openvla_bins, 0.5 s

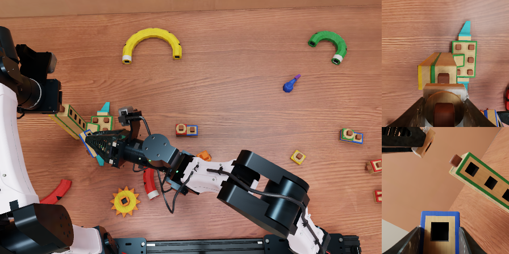R -229 28 759, -96 -27 11, 17 -22 96, 31. L -311 -54 720, 2 9 100, 100 0 -2, 30. Camera 908, -1 -34 -94

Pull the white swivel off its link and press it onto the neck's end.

128 129 128 128 128 128 0 128 132 140 124 129 128 0
